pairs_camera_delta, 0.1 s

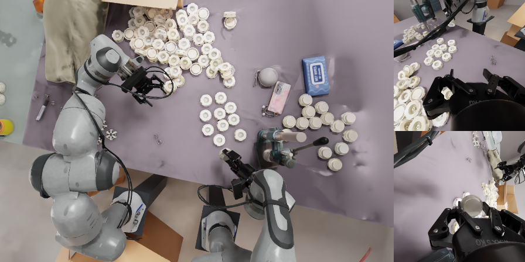R 136 116 886, -57 -48 67, -22 -70 -68, 64. L -181 -150 901, 60 58 55, -77 62 18, 88. Camera 1025, -6 -1 -100

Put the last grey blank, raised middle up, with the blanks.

R: position x=+50 y=+41 z=-11 rotation rx=-4.8 ry=+0.2 rz=+3.4 grip=-40 | L: position x=+0 y=+0 z=+0 rotation rx=+0.0 ry=-0.1 rz=+0.1 grip=-1
